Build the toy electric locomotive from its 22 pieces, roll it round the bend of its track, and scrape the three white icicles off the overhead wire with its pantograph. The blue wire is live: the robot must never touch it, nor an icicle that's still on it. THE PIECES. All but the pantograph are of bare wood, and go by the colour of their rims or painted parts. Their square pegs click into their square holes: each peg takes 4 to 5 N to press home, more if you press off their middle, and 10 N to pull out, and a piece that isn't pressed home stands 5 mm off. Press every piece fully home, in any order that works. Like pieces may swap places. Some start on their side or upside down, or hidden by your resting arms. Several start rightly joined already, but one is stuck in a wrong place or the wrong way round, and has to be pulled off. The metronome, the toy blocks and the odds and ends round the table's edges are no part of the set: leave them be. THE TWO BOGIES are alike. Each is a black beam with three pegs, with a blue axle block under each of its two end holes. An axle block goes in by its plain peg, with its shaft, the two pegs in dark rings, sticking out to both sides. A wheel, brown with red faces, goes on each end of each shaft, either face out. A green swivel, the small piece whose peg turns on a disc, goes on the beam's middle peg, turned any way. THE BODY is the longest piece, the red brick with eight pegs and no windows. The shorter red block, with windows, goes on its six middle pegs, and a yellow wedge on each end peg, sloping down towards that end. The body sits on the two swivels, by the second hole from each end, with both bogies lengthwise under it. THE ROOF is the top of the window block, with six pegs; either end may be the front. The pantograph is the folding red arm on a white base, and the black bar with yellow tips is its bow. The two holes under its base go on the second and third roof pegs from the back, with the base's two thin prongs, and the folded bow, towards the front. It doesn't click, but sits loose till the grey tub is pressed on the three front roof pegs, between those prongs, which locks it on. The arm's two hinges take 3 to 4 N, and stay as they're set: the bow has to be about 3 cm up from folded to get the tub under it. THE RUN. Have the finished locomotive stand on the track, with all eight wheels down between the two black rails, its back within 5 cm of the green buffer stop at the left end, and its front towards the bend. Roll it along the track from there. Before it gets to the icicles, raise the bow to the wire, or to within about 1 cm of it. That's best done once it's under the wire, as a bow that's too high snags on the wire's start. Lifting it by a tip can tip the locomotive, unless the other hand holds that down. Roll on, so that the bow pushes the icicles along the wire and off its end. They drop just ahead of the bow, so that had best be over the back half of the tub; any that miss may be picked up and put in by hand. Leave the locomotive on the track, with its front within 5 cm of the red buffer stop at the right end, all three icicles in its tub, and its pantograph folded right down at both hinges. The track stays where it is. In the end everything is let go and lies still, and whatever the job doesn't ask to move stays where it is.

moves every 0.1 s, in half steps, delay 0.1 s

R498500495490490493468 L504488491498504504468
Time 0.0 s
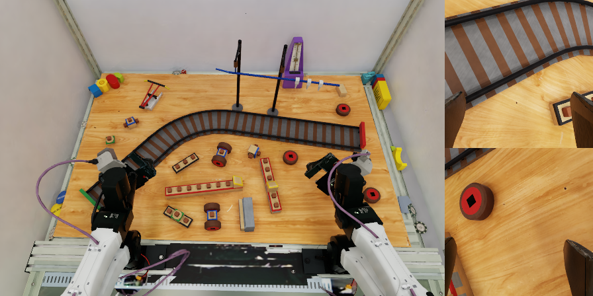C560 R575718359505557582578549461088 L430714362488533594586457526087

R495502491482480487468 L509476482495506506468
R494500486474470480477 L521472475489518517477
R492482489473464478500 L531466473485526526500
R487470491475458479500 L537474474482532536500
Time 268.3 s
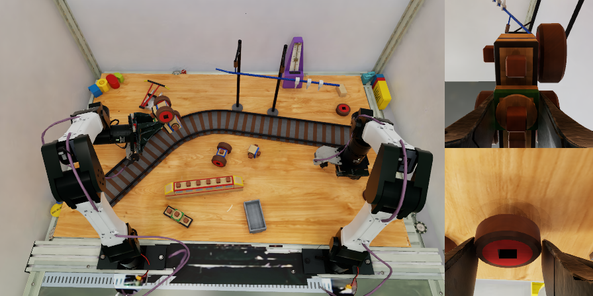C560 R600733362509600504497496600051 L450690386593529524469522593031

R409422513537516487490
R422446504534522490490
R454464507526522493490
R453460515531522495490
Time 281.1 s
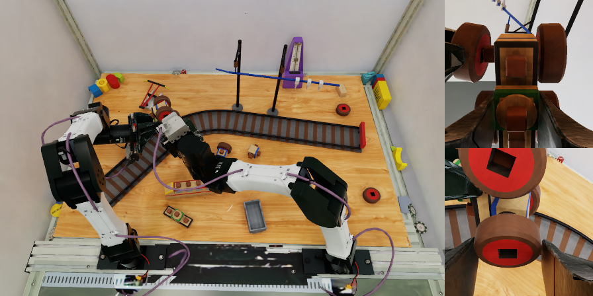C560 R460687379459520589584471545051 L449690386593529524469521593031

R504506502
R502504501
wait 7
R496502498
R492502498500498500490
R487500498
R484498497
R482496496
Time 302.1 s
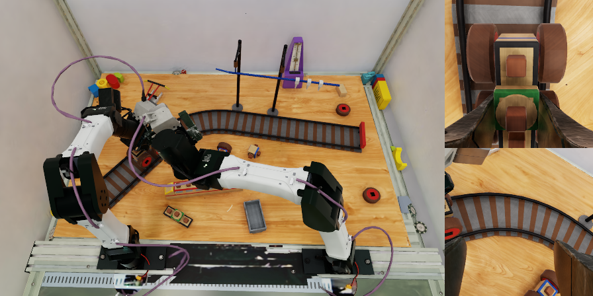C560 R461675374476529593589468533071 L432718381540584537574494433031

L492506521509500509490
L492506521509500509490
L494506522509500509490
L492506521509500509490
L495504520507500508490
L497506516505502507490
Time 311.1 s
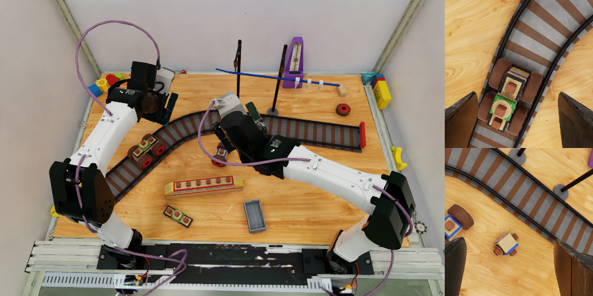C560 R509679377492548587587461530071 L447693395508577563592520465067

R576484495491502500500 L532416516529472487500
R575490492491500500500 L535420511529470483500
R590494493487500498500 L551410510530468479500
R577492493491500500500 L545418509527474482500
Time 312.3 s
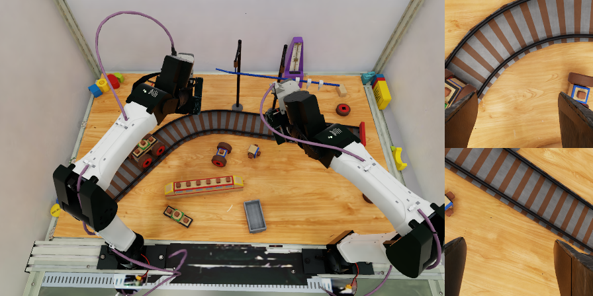C560 R545679379500562579591467526071 L472677391511566574598504483067

R555488487495492502500 L564502483492502480500
R547490490495490502500 L565516481486504480500
R555492492495492502500 L577526471481510480500
R560490492495496502500 L584534461475514479500
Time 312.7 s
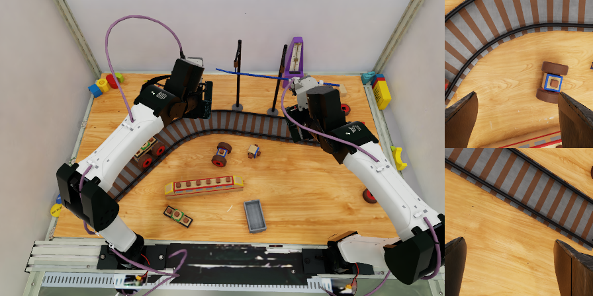C560 R556679380501565576592470525071 L481679387517569570598496480067

R549486491496494503500 L582536456472514480500
R536484491498492504500 L575534457474514480500
R520480492501490503500 L572534453471514481500
R505474494504490502500 L572534449471514481500
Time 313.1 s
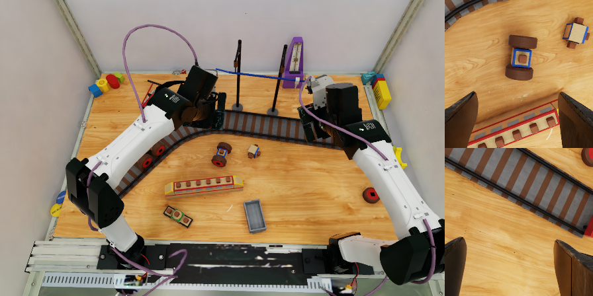C560 R565681380503569572593472523071 L491685379528576558595486473067

R496472494506490501500 L569536447469514485500
R495470496508492502500 L569542445469514487500
R496468498509492500500 L570546443468514489500
R498468499509494500500 L569548441468514489500
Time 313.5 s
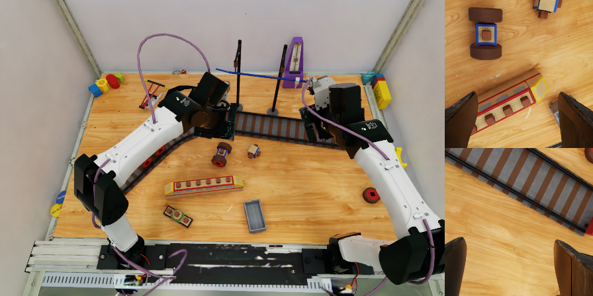C560 R566682379501570571593473525071 L500690370536582544592477467067

R499466497509494500500 L573554447474514489500
R499468497509494500500 L572560453478514491500
R498468499511494501500 L573568460481516493500
R498466499511494501500 L576572491496514494500
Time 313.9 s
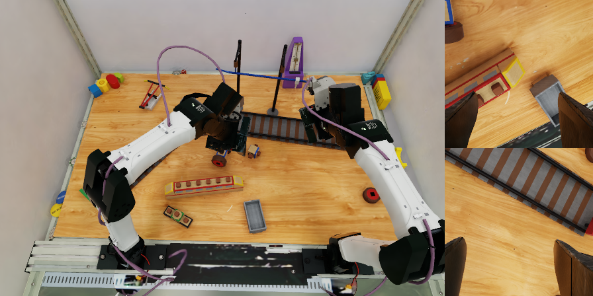C560 R566682379501571571593473526071 L508698361541586530588471462067

R498466499511494501500 L573574518512512495500
R498466499511494501500 L569568536521510494500
R498466499511494501500 L562558564536506495500
R498466499511494501500 L557550584548504497500
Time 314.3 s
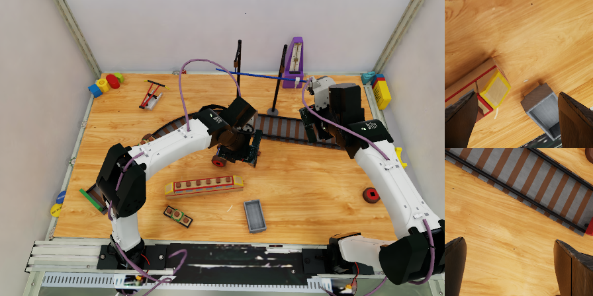C560 R566682379501571571593473526071 L517709359543586526585470456067

R498468499509496500500 L542534578546502498500
R499476502506498501500 L539530584549500500500
R500484504 L537526587551498501500
R500490504 L532520576545498500500
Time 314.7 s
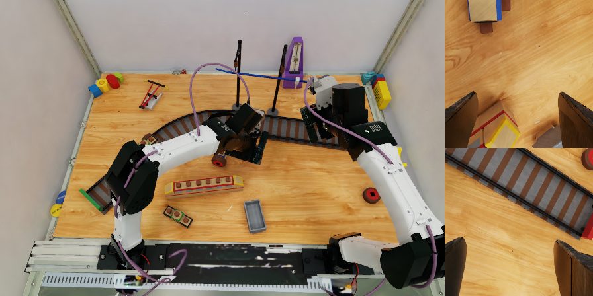C560 R565679378499568573592472527071 L521716367544581539584479450067

R500492504 L529522572544496501500
R500492504 L524516565541496502500
R500492504 L524512565541494502500
R500492504 L521512557538494501500
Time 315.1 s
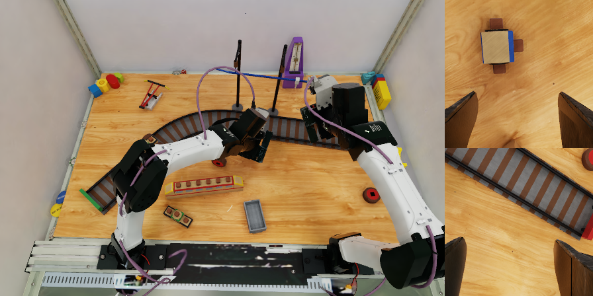C560 R565679378499568573592472527071 L524720374542574552584490447067

R501492503 L516514548531494500500
L514514540525494499500
L512512535521496499500
R502506501 L514512531519496498500
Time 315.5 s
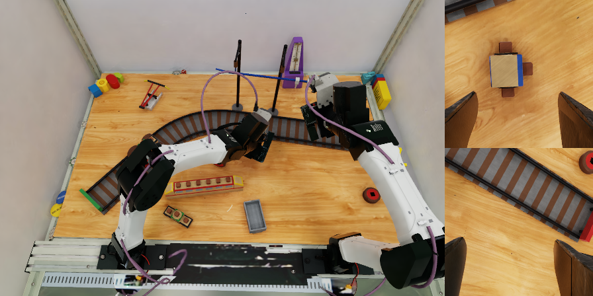C560 R565677379499567574592472527071 L525723379540569560585497447067

R502506501 L511516528516496499500
R502504501 L510516525516496499500
R500504500 L510512521512496499500
R499504502 L509508518510496498500
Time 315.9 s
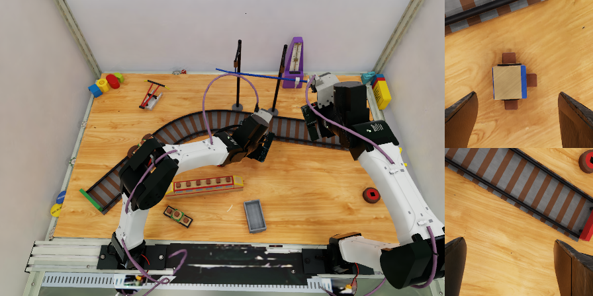C560 R565677379499567574592472526071 L526725381540567563585499447067

R499504502 L510502516510496498500
R499504502 L508500515510496498500
R499504502 L508502515508496497500
R499504502 L506502514508496497500
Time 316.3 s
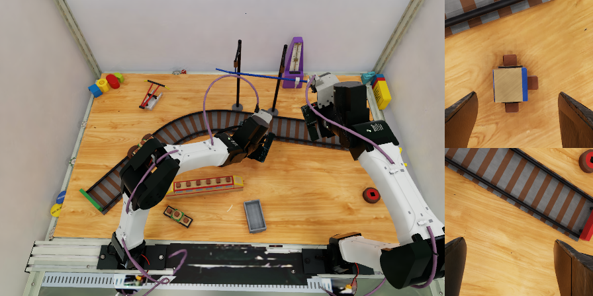C560 R565677379499567574592472527071 L526725381540566564585500447067

R499504502 L506502514508496497500
R499504502 L506504514508496497500
L506504514507496499500
L505504512507496499500
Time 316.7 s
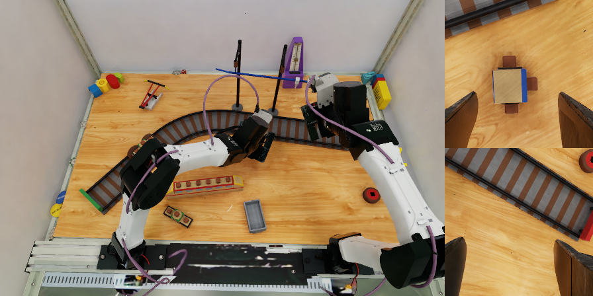C560 R565677379499567574592472527071 L526725381540565564585500447067

L505504512507496499500
L505504512505498498500
L505504512505498498500
L505504512505498498500
L505504512505498498500
L505504512505498498500
L507504512505498498500
L505504512505498498500
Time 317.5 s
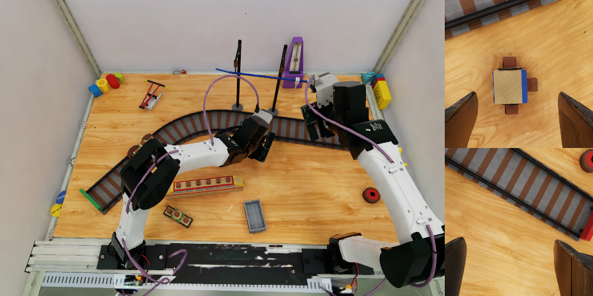C560 R565677379499568574592472527071 L526725381540565565585500447067

L504502511
L503500508
L501498507
L501500507
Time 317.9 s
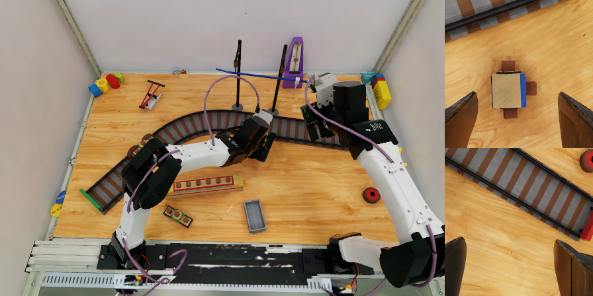C560 R565677379499568574592472527071 L527725382540564565585500447067

L499500506
L499500506
L499500506
L499514506504496500500
L497528505504494500500
L498528504504496500500
L501530503
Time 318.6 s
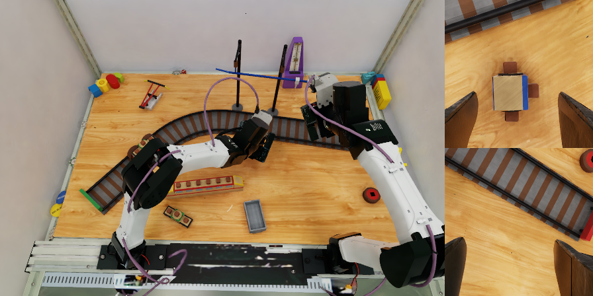C560 R565677379499568574592472527071 L526727382540564566585501448067

L503524504504496497500
L506520505504496495500
L505514504504496497500
L505514503
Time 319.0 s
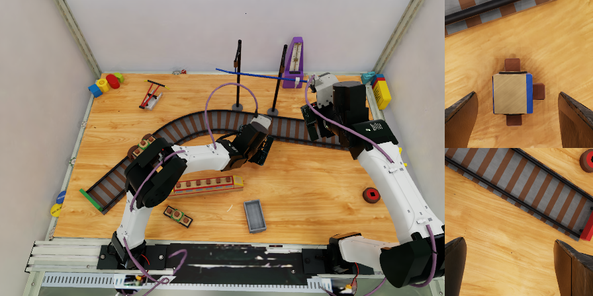C560 R565677379499568574592472527071 L526732382539564567586502449067

L505512503
L504514502504496497500
L502520501
L502520501
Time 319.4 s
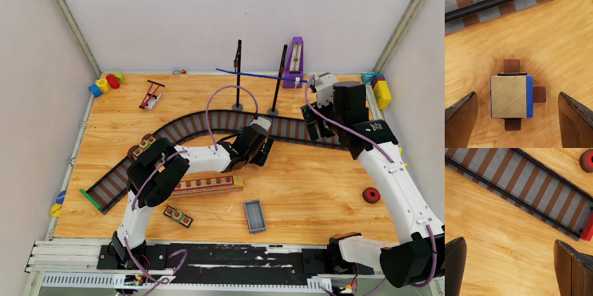C560 R565677379499568574592472527071 L526734382538563567586502449067

L504512502
L505504503
L505500503
L504500502
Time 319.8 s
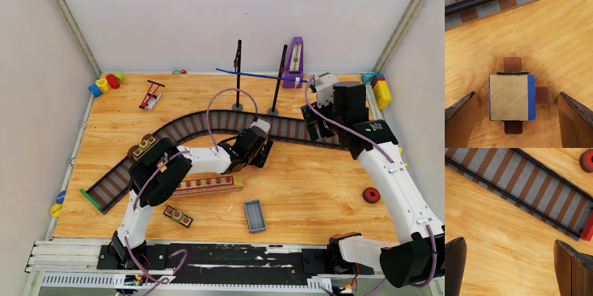C560 R565677379499568574592472527071 L525736382538563568586502449067

hold
hold
L502500501501496498463
L502500501501496498463
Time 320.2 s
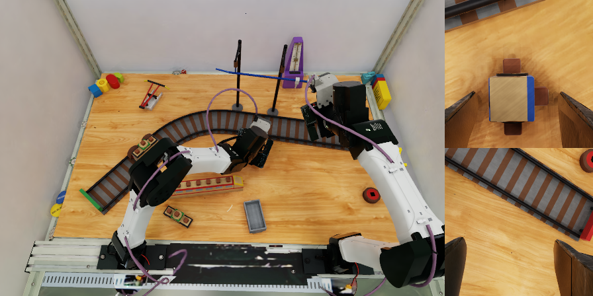C560 R565677379499568574592472527071 L526736382538563568586502449062

L503502499499496497472
L502502501499496497488
L502502501499496497488
L502502501499498497488
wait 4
L502486501
L500470500
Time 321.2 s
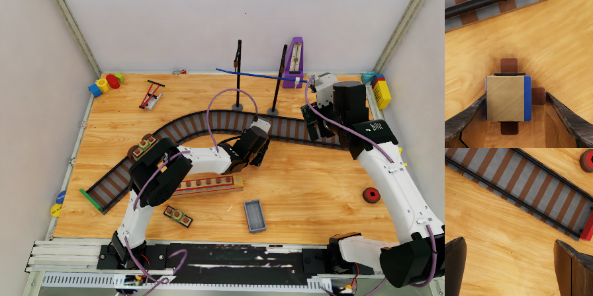C560 R565677379499568574592472527071 L526736383538562568586502450043

L496446505501510489490
L491422509503520481490
L484398510509534473490
L481374515517542466490
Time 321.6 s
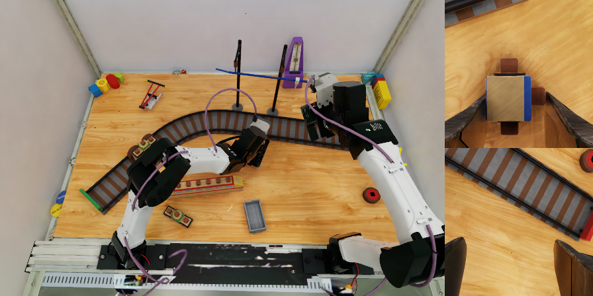C560 R565677379499568574592472527071 L525735381542563565585499447043

R489498490502496505500 L486358515526548461490
R478496482505494509500 L494354508532552462490
R460492469505490516500 L498360495536556467490
R444490455506488523500 L496366485541558471490
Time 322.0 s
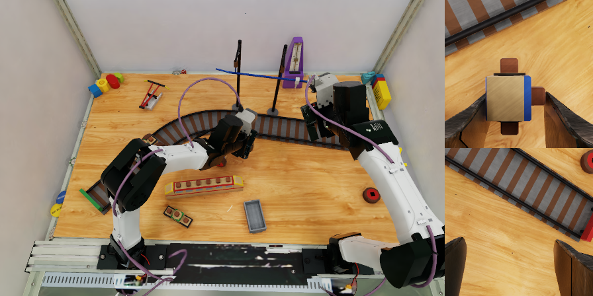C560 R565677378498567574592473527071 L519722383560552561575491434043

R430494443506484529500 L495378478543554476490
R421500439503482535500 L495384473545552482490
R432504449502484532500 L501400476540544486490
R428504451501484534500 L502406474541540489490
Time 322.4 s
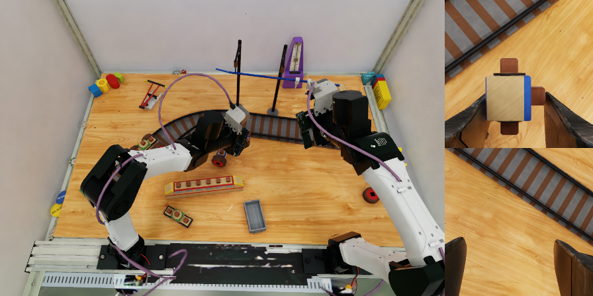C560 R555673370484563576592482534071 L516711380576539553559495419043

R425500452500484536500 L498412472543538490490
R428500456499484533500 L494420472540534491490
R425496452498482537500 L490418471542534492490
R424494451497482538500 L490414471546536493490
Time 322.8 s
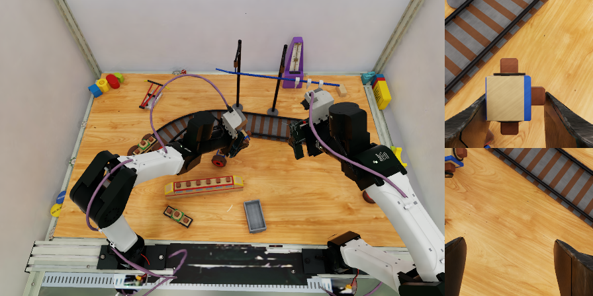C560 R546671362469559575590494542071 L515705376584531545546505411043

R428496456497484534500 L492422471543532494490
R423494453496482536500 L492422467546534493490
R421492452495480538500 L492426462546534493490
R430496457494482535500 L491434464543530494490
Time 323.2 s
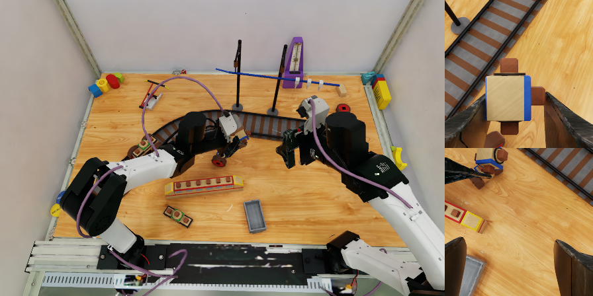C560 R536669355454554570586507550071 L513699372589524538534519408043

R426494455492482534500 L491432464545530495490
R423492453491480536500 L490430462547530494490
R426494459491482531500 L491438464542528496490
R425498467489482530500 L489438459546530496490
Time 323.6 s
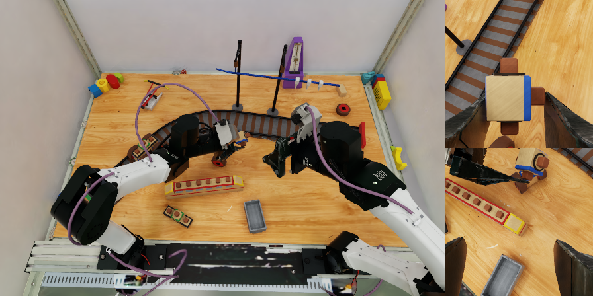C560 R526667347440549563578521559071 L511695368593518531524533409043

R420498476490484529500 L489436454551532496490
R424508496493488523500 L484436446558534495490
R429520514494492517500 L484434443561534494490
R452520521496498512500 L483434440563534493490
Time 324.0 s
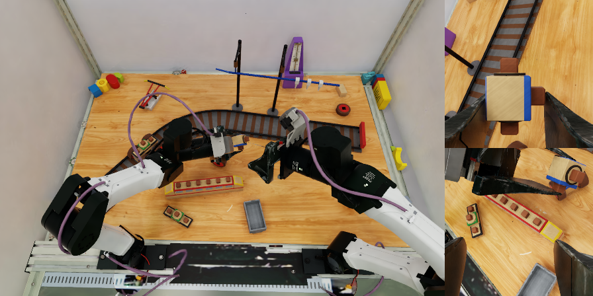C560 R516666343430544556571531564071 L510691362597513522513550414043

R471512515498500508500 L483436440563534493490
R484506505501500507500 L486450455549526495490
R488504501501498507500 L487454458546526493490
R490506502 L488460461541522493490
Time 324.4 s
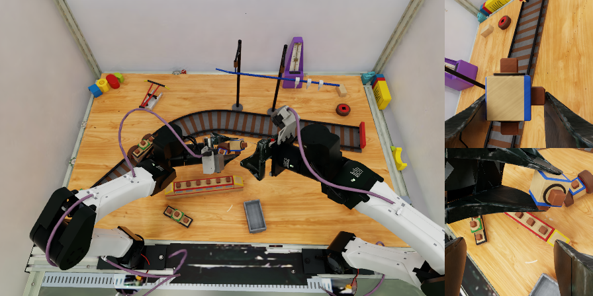C560 R512667346429544556570533563071 L508685355599507512504568427043

R491508500 L486466460540522495490
R493510501 L488468465531518495490
R494512499 L490466471529516494490
R494512499 L488472474525514494490
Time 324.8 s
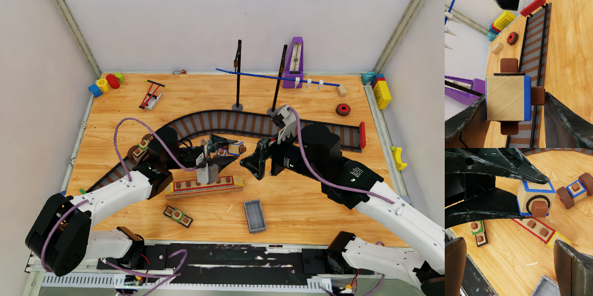C560 R512667346429543556570533564071 L507683351600505505499578437043

R492512498 L488476474524512496490
R494512499 L486476473524512496490
R493512501 L489474472525512494490
R493512501 L489476472524512496490
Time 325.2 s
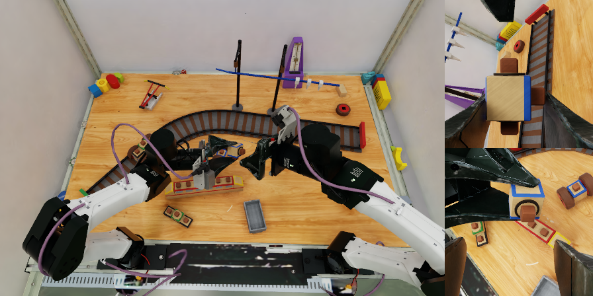C560 R512667346429543556570533564071 L506681349600503501498583444043

R493512501 L490480479520510496490
R494512499 L492482485515508496490
R494512499 L493486488510506498490
R494512499 L493490492507506499490
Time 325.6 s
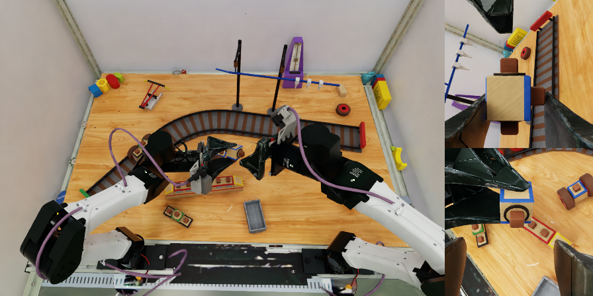C560 R512667346429542556570533564071 L505680347600502498497586450043

R496508500 L493488492507504499490
R496508500 L493488492505504498490
R496510500 L493488492505504498490
R496510498 L493488492505504498490
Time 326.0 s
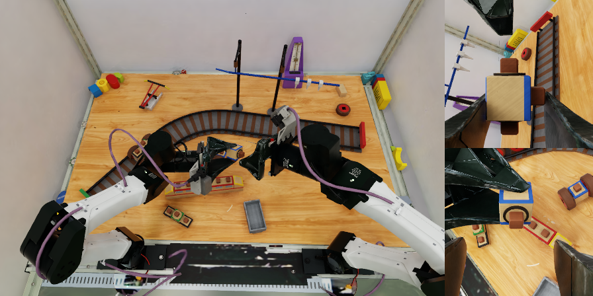C560 R511667346428542556569534564071 L505680347600502498497587450043

R496510498 L493490492505504498490
R496510498 L493488492505504498490
R496510498 L493488492505504498490
R496510498 L495488493505504498490
R496510498 L495488493505504498490
R497510501 L492488494505504498490
R498508499 L493490492
L494490495
L495490493
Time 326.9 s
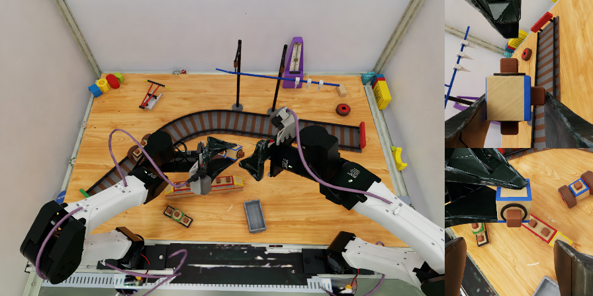C560 R511668346428543555569534564071 L505680347600502497497587451043

L495490493
L495490493
L495490493
L494490495
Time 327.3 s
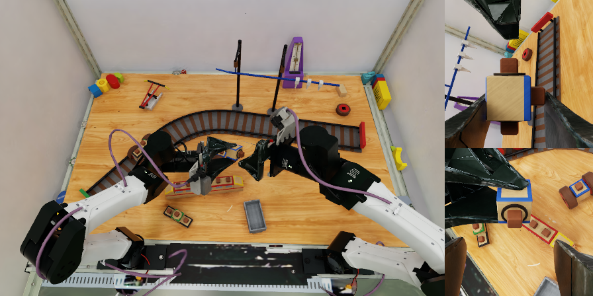C560 R511668346428542555569534564071 L505680347600502497497587451043

L494490495
L495490493
L495490493
L494490495
L494490495
